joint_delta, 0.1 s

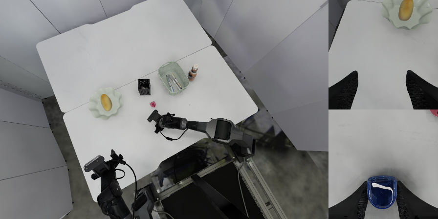R joints 49 134 -97 -5 47 23, 329 57 13, 17 11 -98, 50 -87 -1, 35. L joints 14 56 -39 -5 35 6, 266 366 221, 64 12 -76, 19 -98 0, 63. Camera 204 111 924, 21 -12 -97, -43 -90 2

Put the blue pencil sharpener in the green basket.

R499502504500491500465 L500500500500500500499
